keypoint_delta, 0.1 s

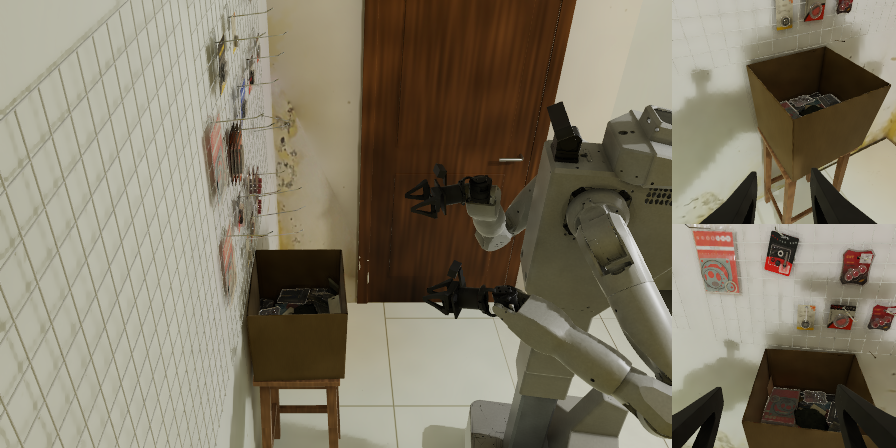R 224 972 1536, -98 12 -15, -15 1 99, 71. L 254 1108 1276, -86 28 43, 45 1 89, 32. Base. Camera 2355, 0 56 83, 100 0 0

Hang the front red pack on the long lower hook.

R500500500501500496499500504 L500500500498500496502500504 B509495500
